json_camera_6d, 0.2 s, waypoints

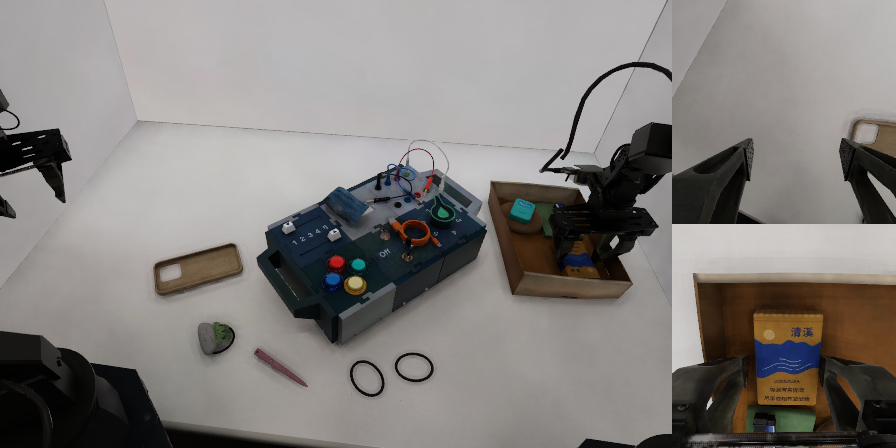R 424 60 723, 1 70 72, -100 -1 2, 58. L -433 -31 591, -7 57 82, 89 -33 30, 59. Camera 586, 0 -69 -72
{"right": {"position": [0.424, 0.060, 0.723], "rotation": [-0.022, 0.716, -0.698, -1.000, -0.012, 0.020], "gripper": 0.058}, "left": {"position": [-0.433, -0.031, 0.591], "rotation": [-0.443, -0.749, 0.492, 0.894, -0.329, 0.304], "gripper": 0.059}}

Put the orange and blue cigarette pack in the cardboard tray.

{"right": {"position": [0.424, 0.049, 0.712], "rotation": [-0.027, 0.717, -0.696, -1.000, -0.018, 0.021], "gripper": 0.058}, "left": {"position": [-0.433, -0.031, 0.591], "rotation": [-0.441, -0.748, 0.496, 0.895, -0.327, 0.304], "gripper": 0.059}}
